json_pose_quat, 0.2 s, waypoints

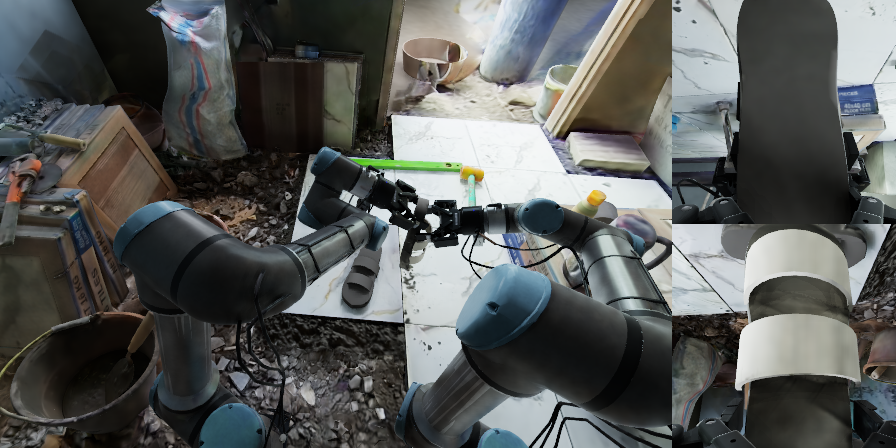R 519 -118 294, 12 93 -34, -99 13 0, 88. L 517 -132 332, -10 -90 -42, 99 -11 0, 73. Camera -75 74 968, 65 3 -76, 8 -100 3
{"right": {"position": [0.519, -0.118, 0.294], "rotation": [0.430, -0.542, 0.615, 0.379], "gripper": 0.088}, "left": {"position": [0.517, -0.132, 0.332], "rotation": [0.358, 0.627, 0.563, -0.402], "gripper": 0.073}}

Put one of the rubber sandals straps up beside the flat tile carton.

{"right": {"position": [0.519, -0.115, 0.294], "rotation": [0.431, -0.542, 0.615, 0.379], "gripper": 0.058}, "left": {"gripper": 0.058}}
